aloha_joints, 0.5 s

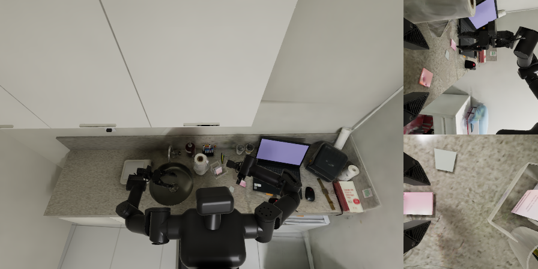R joints -59 -51 77 -111 -37 81 28, 381 -241 50, 0 2 -100, 89 -46 -1, 52. L joints -19 46 -29 -61 44 -29 -101, 334 230 160, -20 -96 -17, -98 21 0, 64. Camera -112 36 1460, 54 0 -84, -1 -100 -1
[-0.326, 0.810, -0.511, -1.059, 0.767, -0.511, -1.759, 0.62, -1.035, -0.882, 1.338, -1.939, -0.638, 1.408, 0.490, 0.51]

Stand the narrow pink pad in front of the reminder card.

[-0.326, 0.810, -0.511, -1.059, 0.767, -0.511, -1.759, 0.63, -1.010, -0.862, 1.380, -1.861, -0.664, 1.330, 0.417, 0.50]
